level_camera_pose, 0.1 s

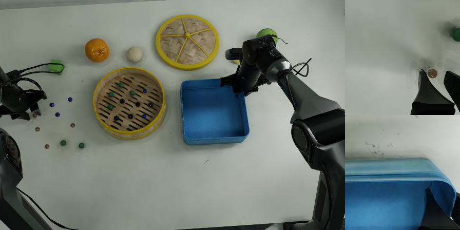R 203 814 379, 1 100 -5, 100 -1 4, 20. L -440 830 318, 2 100 -3, 91 0 42, 28. Camera 855, -1 94 35, 100 1 0
R551703345501600495600499504020 L390707329502600497591500542028

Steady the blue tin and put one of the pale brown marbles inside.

R551706345501600494600499505020 L390709329501600498591500542027
